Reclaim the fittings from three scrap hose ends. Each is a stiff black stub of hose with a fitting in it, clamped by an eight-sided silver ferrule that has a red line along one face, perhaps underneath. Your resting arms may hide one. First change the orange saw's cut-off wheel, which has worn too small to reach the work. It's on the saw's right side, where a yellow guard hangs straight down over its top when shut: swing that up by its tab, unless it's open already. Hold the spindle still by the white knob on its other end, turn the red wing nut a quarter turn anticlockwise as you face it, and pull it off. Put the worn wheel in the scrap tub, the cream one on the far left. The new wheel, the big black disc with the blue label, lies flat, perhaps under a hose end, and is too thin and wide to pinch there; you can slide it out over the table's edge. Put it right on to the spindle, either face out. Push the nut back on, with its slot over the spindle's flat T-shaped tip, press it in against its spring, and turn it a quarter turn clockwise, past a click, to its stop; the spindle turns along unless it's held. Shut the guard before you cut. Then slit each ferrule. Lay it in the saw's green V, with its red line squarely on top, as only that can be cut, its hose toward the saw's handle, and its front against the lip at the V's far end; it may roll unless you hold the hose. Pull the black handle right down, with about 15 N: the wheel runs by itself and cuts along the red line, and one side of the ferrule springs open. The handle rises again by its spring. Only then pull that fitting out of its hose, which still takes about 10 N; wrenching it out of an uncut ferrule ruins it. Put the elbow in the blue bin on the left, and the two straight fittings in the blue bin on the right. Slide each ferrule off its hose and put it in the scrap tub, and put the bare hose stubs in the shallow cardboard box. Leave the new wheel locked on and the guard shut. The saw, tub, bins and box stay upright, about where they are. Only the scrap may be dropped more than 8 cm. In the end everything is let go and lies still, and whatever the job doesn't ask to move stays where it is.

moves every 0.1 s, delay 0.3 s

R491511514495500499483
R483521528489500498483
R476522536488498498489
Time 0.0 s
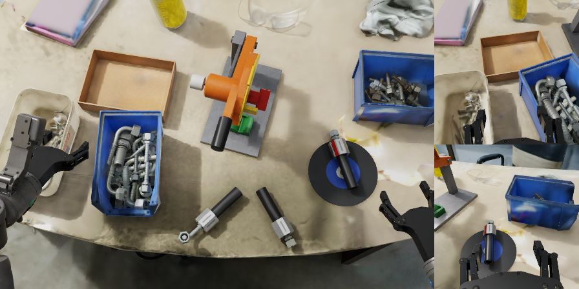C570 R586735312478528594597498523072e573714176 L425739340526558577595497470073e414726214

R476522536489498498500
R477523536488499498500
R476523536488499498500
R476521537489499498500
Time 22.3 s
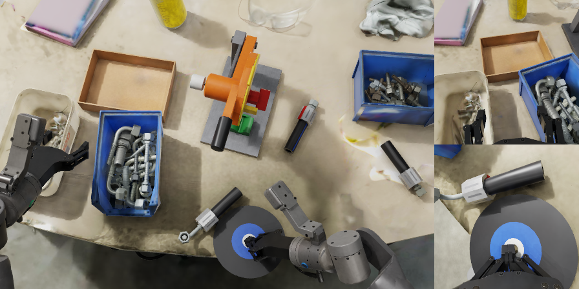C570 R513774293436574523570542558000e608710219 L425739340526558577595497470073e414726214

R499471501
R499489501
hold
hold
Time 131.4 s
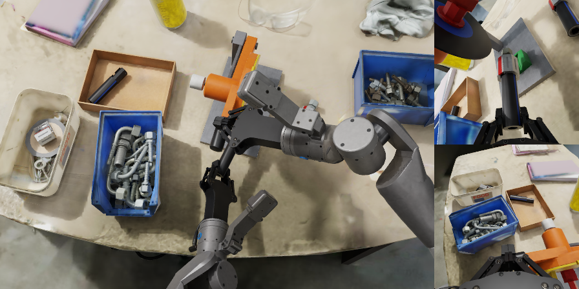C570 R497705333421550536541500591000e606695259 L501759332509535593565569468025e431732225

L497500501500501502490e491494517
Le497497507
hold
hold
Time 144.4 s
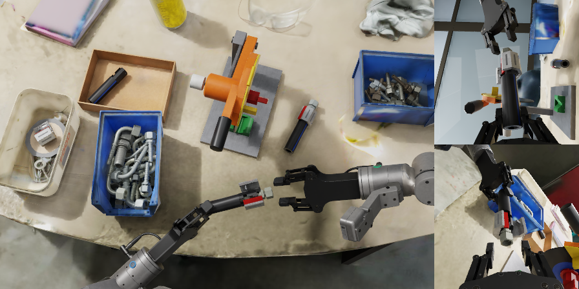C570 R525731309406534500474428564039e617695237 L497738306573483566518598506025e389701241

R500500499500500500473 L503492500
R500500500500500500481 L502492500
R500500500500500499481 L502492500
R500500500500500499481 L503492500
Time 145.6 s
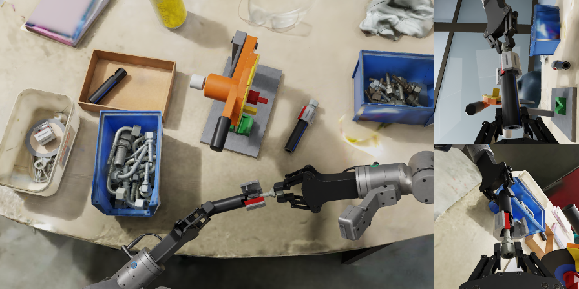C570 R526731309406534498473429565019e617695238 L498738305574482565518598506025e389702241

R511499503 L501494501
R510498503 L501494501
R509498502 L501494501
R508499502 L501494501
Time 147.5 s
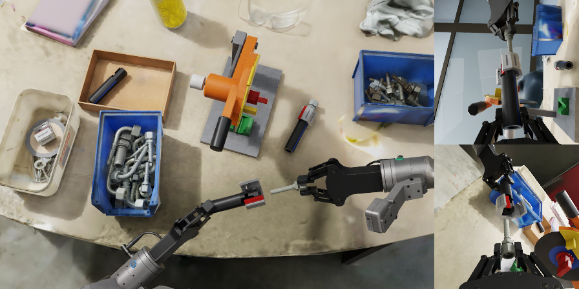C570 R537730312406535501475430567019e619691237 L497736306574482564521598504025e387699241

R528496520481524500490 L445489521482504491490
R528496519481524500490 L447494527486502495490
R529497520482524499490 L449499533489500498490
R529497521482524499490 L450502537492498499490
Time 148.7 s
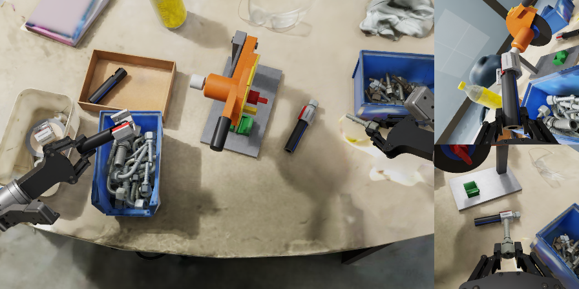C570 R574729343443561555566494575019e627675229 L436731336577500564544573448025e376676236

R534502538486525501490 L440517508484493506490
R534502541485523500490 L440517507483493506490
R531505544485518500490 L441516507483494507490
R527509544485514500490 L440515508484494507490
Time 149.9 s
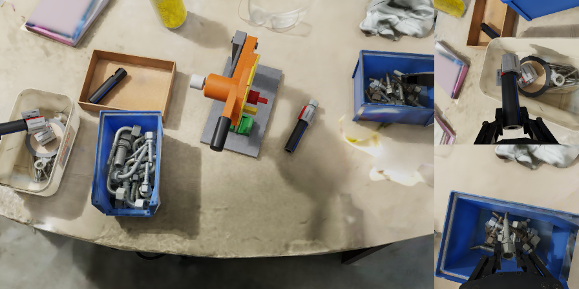C570 R601749377482586548598511518019e606685266 L386743346548570553507557418025e375668238

R500501499500500500518 L516493507501517526490
R500500500500500500518e503495500 L517493506501518526490
R500500500500500500516e503495501 L516495505501517527490
R502500500 L517495506501517527490
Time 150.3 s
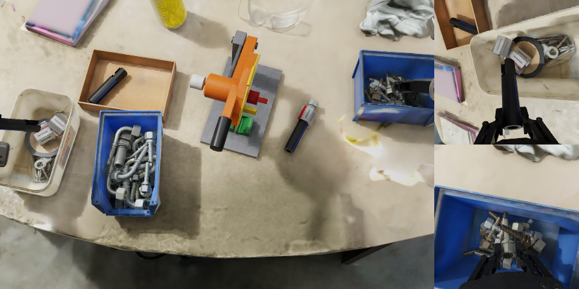C570 R601756377482586547598511517019e603687268 L388739348525586544467550420025e375665239

L513498503500511515490
L507500500500504503490
L498501499
L498502499
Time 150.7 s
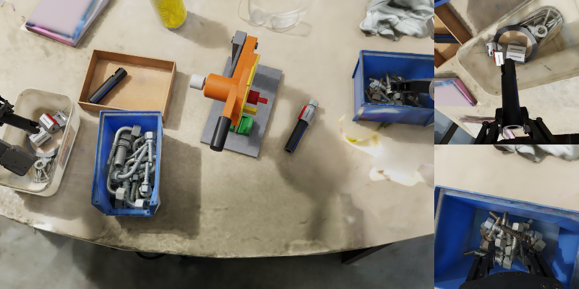C570 R601756377482586547598511518036e604686268 L393737351502591542434532433025e376665244

L499502499
L498502499
L498502499
L498502499
L498502499
L499502499
L499501499
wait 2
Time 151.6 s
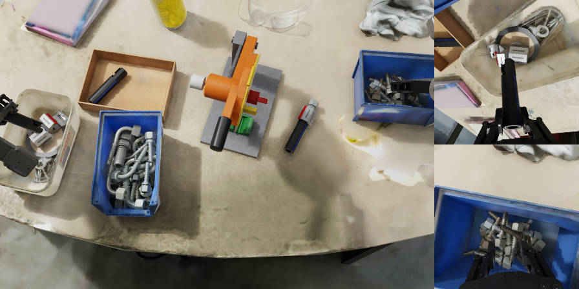C570 R601756377482586547598511517036e604686268 L394737351502591542432532434025e377665244

R501478496 L502481500499493490490
R502455494 L505460501498487479490
R504440495 L512467510497480479490
R502439495 L520489514494477481490
R501462498 L533507514491477482490
R500485501 L531513514490476483490
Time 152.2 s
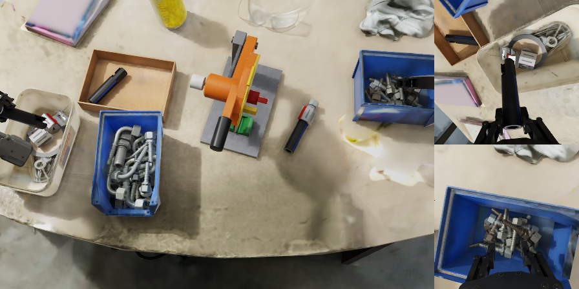C570 R602746375482587546598512517036e607684266 L396729351513591540449541425025e377664245

L534515514489477483490
L533515514489476483490
Re503492499 L534515514490476483490
Re504491499 L534515514490476483490
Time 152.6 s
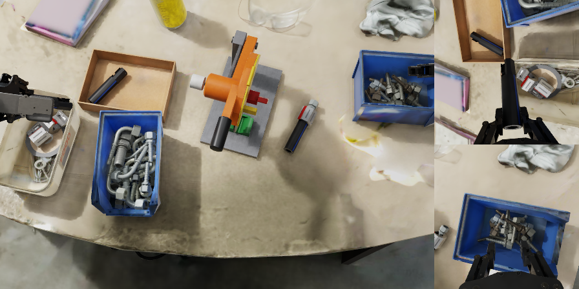C570 R602733375482586547598511517036e610679264 L408731357524590536489539409025e380666253

R503499500 L534515514489476483490e516508520
L534515515489476483490e517510519
L531515514489476484490
L533515514489476483490
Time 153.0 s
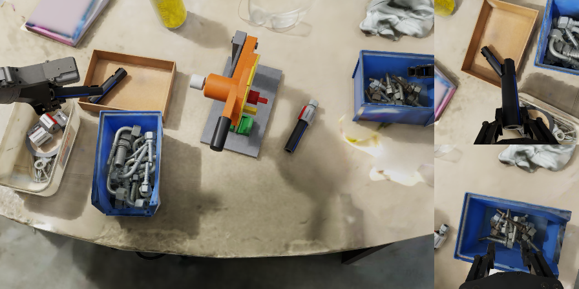C570 R602734374482587547598512517036e611678264 L422736363535588533531523408025e386671262

L534515514489476483490
Re502493500 L534516514490476483490
Re503491500 L531521512491479485490
R503500500 L527527510492482487490
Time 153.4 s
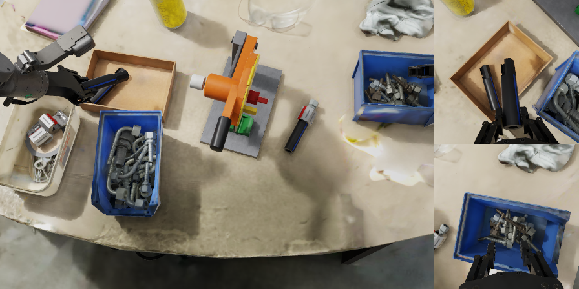C570 R602733374482586547598511517036e612677264 L435742370544583535564498423025e393677268

L518532507495490492490
L510535503498497497490
L505536502
L506537502
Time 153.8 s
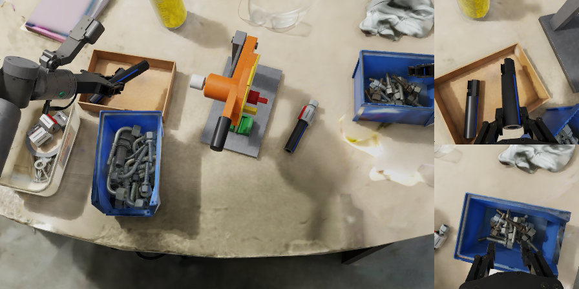C570 R602733374482586547598511518036e612675264 L446750375549578539580477445025e400686272

Re502494500 L504523500
Re502494500 L502509499
R503500499 L500501500500500500515
L500500500500500500515
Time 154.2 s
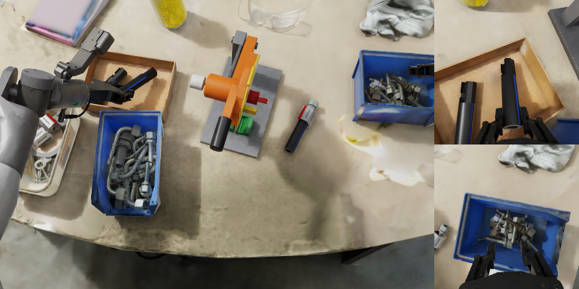C570 R602733374481586547598512518036e612675264 L449763377550577540581475447025e406691274

L501500499500500499514
hold
hold
hold
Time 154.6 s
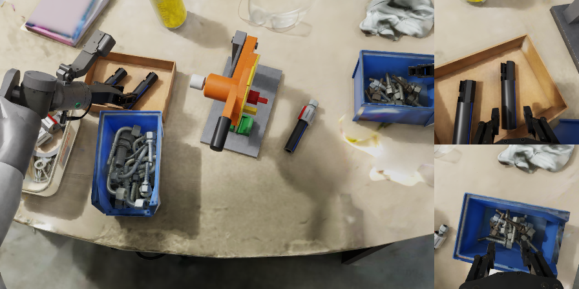C570 R602733374482586547598511517036e613674264 L449764377550577539581475447037e407691274

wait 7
L497477498
L494455496
L491441498
L492441497
L514462484505500501507
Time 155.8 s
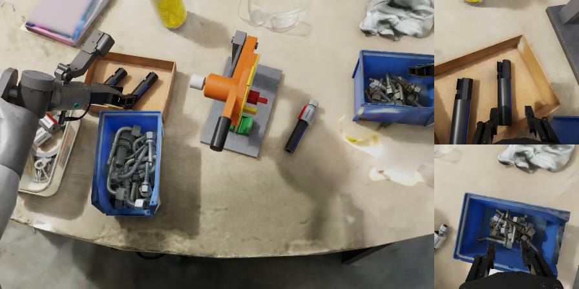C570 R602733374482586547598511517036e613674264 L448760375550577538581474447039e404690273

L537481471509499501507
L552496458509501500505
L550496459510500499500
L548496460510500499500
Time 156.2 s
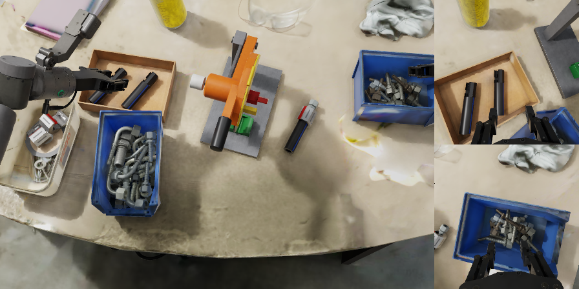C570 R602733374482586547598511517036e613674264 L450741372549576544582478447043e396687267

L549496459509500499500e497517480
L550499461509499500500e503517486
L551503461509499501500
L556509461507500500500
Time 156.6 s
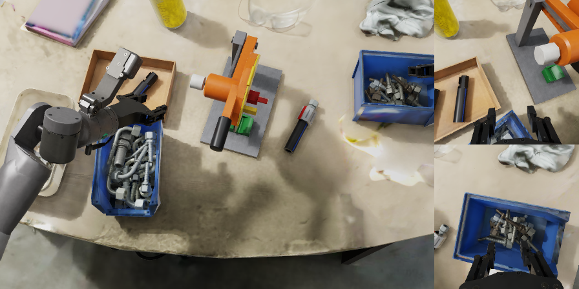C570 R602733374482586547598511517036e613674264 L470738357548568555583485446045e394698256

L555511464507500501500
L556514466506500501500
L557515467506499501500
L558519478505499500500
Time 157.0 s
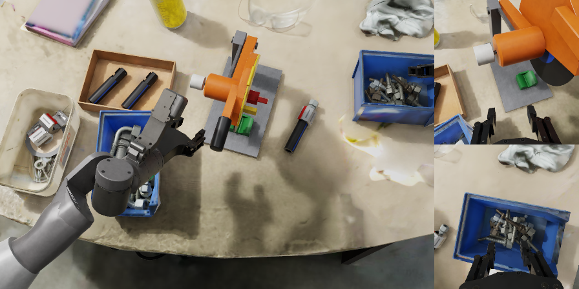C570 R602733374482586547598511517036e613674264 L489739344545561565585494447045e399706252

L560523487504499499500
L555528503503498499500
L554531510502499498500
L551530517503499499500
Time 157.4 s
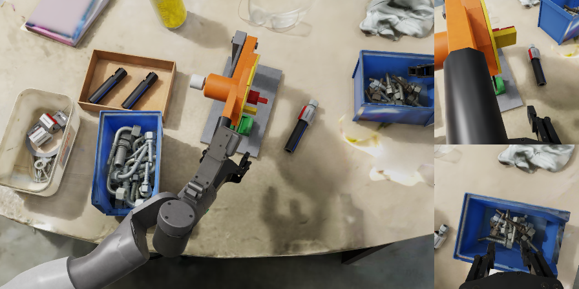C570 R602733374482586547598511517036e613674264 L511744336542555572586500449045e413717253

L550530518503499499500
L530518510e533503504
L509508503
L500502501
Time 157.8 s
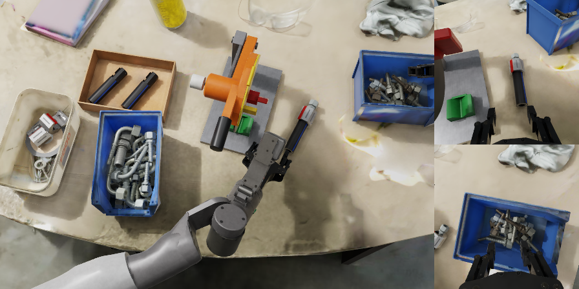C570 R602733374482586547598511517036e613674264 L532756341542550576587499452045e431722257

hold
hold
hold
hold
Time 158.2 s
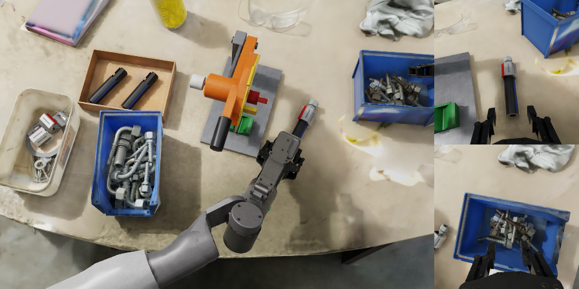C570 R602733374482586547598511517036e613674264 L537759343542550576588500452045e438723258

L503511505
L506520509
L507523509
L506518507
L504512505
L503509505
L504507505
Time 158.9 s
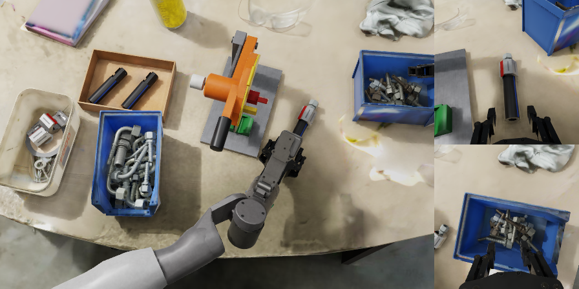C570 R602733374482586547598511517036e613674264 L540766346542550576588499452045e442723258

L504507505
L503506504
L503505503e503495508
L503505504e503494509
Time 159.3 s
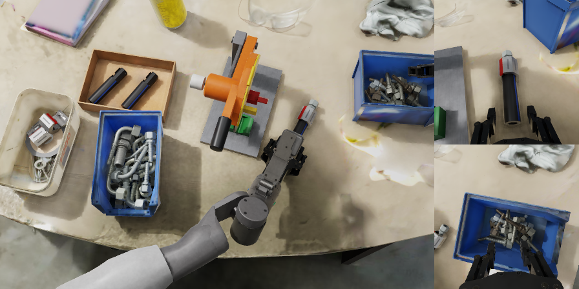C570 R602733374482586547598511517036e613674264 L541770348542550576588499452045e444722259

L502504505
L502504503
L501502500500500500460
L501500500500500500460
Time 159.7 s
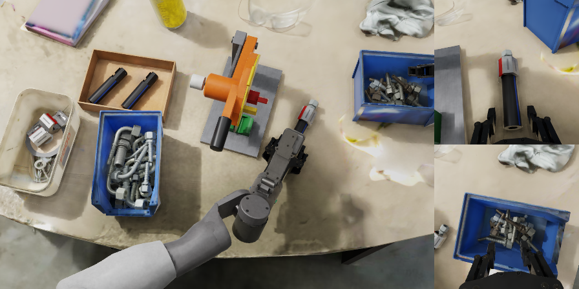C570 R602733374482586547598511517036e613674264 L542772350542550576588500452045e446721261

L501500500500500500467
L501500500500500500476
L500500500500500500476
L500500500500500500476
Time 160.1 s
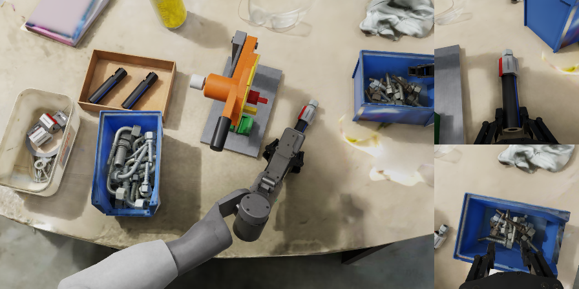C570 R602733374482586547598511517036e613674264 L542773350542550576588500452025e446721262

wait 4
R479493493503494502464 L497476495500500501490
R458487485506488504464 L494453490501501502490
R448484480507485504476 L487453475506505507490
R449485479507485503495 L478470461509509513490
R448485480508485504500 L466488456511508519490
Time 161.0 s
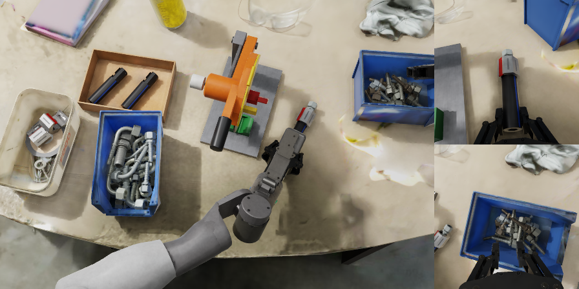C570 R597731372477585548596513523014e615674261 L541768348541552575588501452025e443720262

R449485480507485504500 L459490460512506522490
R449486479507485504500 L452493472513501523490
R448485479508486504500 L447494484514497522490
R448486478507486503500 L446505500517492522490
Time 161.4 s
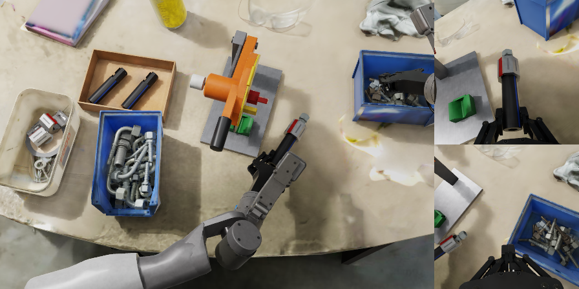C570 R576725364462577551589515544000e619674253 L529758335536550579580527446025e431720260

R448486478507486503500 L447513512519488522490
R448486479508486503500 L469513508511492513490e503511483
R449487479507486503500 L492507501503498504490e502509484
R448487479507486503500
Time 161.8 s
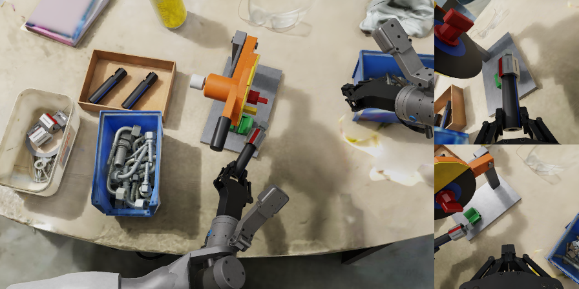C570 R555718356448570549577514562000e621675250 L507757331513539591569563463025e423720256

R447487479507487504500
R446488479507487504500 L500498501
R446489480507488503500 L500498501e501505491
R446489480506489503500e487518514 Le501506489
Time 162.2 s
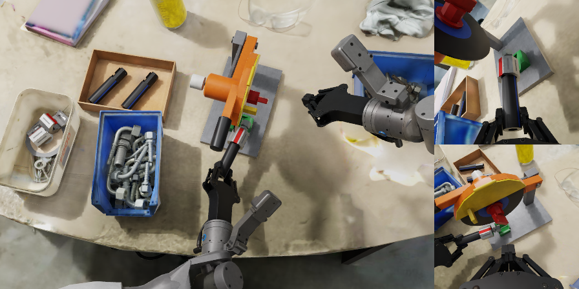C570 R535712347436562545563510577000e621676250 L502760332506535593565570469025e424723251

R445489480506489503500e484521516
R445488481506489503500
R445488481506489503500
R467493488504494502500
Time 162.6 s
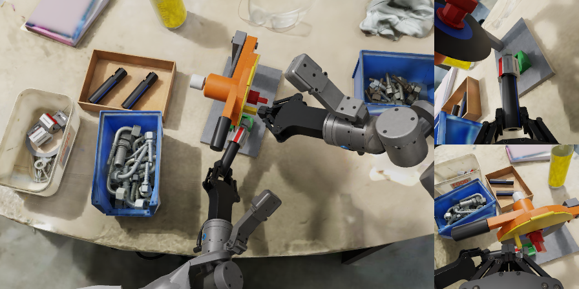C570 R514708339426554540550504587000e617680254 L502759332506535594565570470025e424724249

R489498495
hold
hold
hold
